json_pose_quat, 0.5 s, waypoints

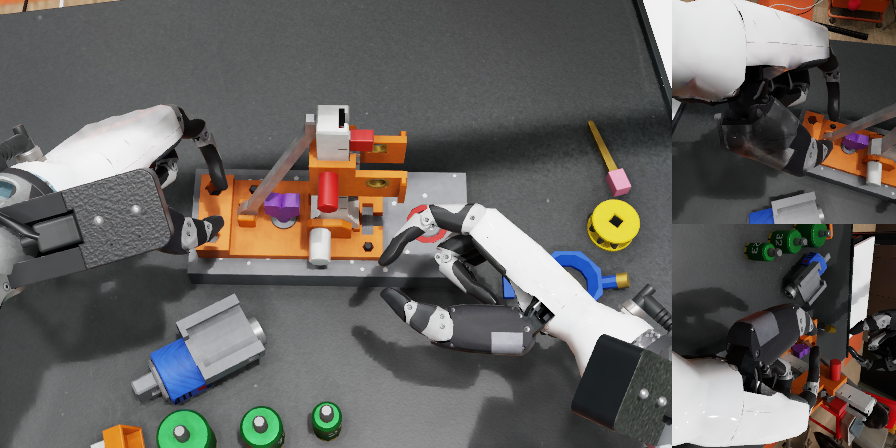R 310 -28 148, 12 96 -25, 98 -8 16, 17, tips 11 89 181, 0 121 181, -11 82 116, -28 85 117, -46 87 119. L 388 81 132, -12 -58 -81, -98 17 2, 23, tips 6 -83 183, -4 -124 180, -16 -83 118, -33 -83 117, -51 -87 118. Camera 94 36 769, 39 -5 -92, -14 -99 0
{"right": {"position": [0.310, -0.028, 0.148], "rotation": [0.365, -0.546, -0.571, -0.493], "gripper": 0.017, "thumb": [0.011, 0.089, 0.181], "index": [0.000, 0.121, 0.181], "middle": [-0.011, 0.082, 0.116], "ring": [-0.028, 0.085, 0.117], "little": [-0.046, 0.087, 0.119]}, "left": {"position": [0.388, 0.081, 0.132], "rotation": [0.244, 0.614, -0.726, 0.191], "gripper": 0.023, "thumb": [0.006, -0.083, 0.183], "index": [-0.004, -0.124, 0.180], "middle": [-0.016, -0.083, 0.118], "ring": [-0.033, -0.083, 0.117], "little": [-0.051, -0.087, 0.118]}}

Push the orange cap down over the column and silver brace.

{"right": {"gripper": 0.022, "index": [0.000, 0.120, 0.181]}, "left": {"position": [0.335, 0.127, 0.112], "rotation": [0.325, 0.585, -0.692, 0.271], "gripper": 0.043, "thumb": [0.006, -0.077, 0.185], "index": [-0.004, -0.130, 0.181]}}
